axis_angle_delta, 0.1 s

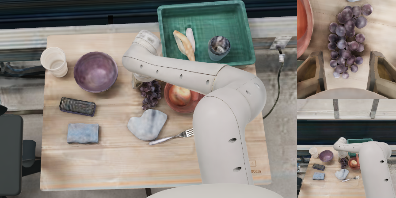R 654 -5 25, 1 -6 -100, -8 99 -6, 94. Camera 167 56 1322, 31 -4 -95, -12 -99 0

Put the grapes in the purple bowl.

position: 0.0 0.0 -0.6; rotation: -0.36 0.84 0.41 0.2; gripper: 9.3
